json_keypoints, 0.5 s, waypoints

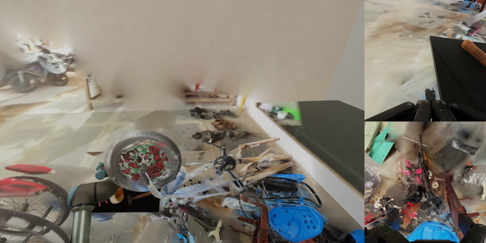R 374 -362 432, 45 1 -89, -2 100 1, 88. L 565 818 22, 44 -70 -56, -79 -60 13, 0. Camera -113 -180 1201, 73 50 -46, 57 -82 0
{"right": {"points": [319.6, -364.1, 539.2, 374.7, -416.2, 431.8, 372.6, -308.7, 432.4]}, "left": {"points": [512.5, 902.4, 89.5, 557.2, 812.2, 23.4, 573.1, 824.2, 20.9]}}

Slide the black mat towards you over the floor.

{"left": {"points": [510.5, 901.8, 81.5, 556.2, 812.1, 15.5, 572.0, 824.3, 12.9]}}
